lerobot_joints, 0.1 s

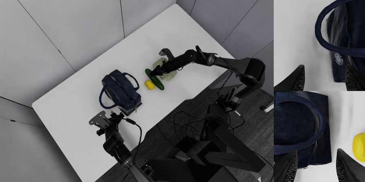R joints 14 98 -65 58 35 -12, 371 -60 193, 37 66 -65, 0 -71 -71, 41. L joints 2 71 -53 -21 40 13, 332 270 225, 58 -20 -79, -5 -98 21, 43. Camera 140 257 1138, 22 -18 -96, -64 -77 0
{"right_j1.pos": 14.0, "right_j2.pos": 97.9, "right_j3.pos": -64.7, "right_j4.pos": 57.5, "right_j5.pos": 35.1, "right_j6.pos": -11.6, "right_grip.pos": 41, "left_j1.pos": 1.6, "left_j2.pos": 71.1, "left_j3.pos": -53.1, "left_j4.pos": -21.1, "left_j5.pos": 40.2, "left_j6.pos": 12.8, "left_grip.pos": 43}

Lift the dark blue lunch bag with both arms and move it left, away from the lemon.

{"right_j1.pos": 15.9, "right_j2.pos": 105.0, "right_j3.pos": -68.3, "right_j4.pos": 61.5, "right_j5.pos": 32.6, "right_j6.pos": -12.2, "right_grip.pos": 41, "left_j1.pos": 2.3, "left_j2.pos": 76.7, "left_j3.pos": -55.8, "left_j4.pos": -23.7, "left_j5.pos": 38.0, "left_j6.pos": 13.3, "left_grip.pos": 41}
